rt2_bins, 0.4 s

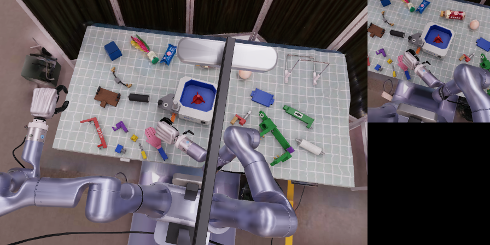R 322 127 55, 35 -1 -94, 6 100 1, 5, tips -24 96 103, -45 103 130, -41 79 80, -55 82 68, -71 77 58. L 319 500 284, 50 -41 -76, 85 7 52, 28, tips 9 100 121, 30 120 148, 33 77 94, 46 80 80, 63 78 73. Camera 20 15 1177, 28 4 -96, 14 -99 0

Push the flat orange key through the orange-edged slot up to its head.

0 134 128 123 128 126 128 246 128 128 128 128 128 128 128 128 128 128 128 128 128 128 128 128 128 128 128 128 128 175 128 128 128 128 128 128 128 128 128 128 128 128 128 128 128
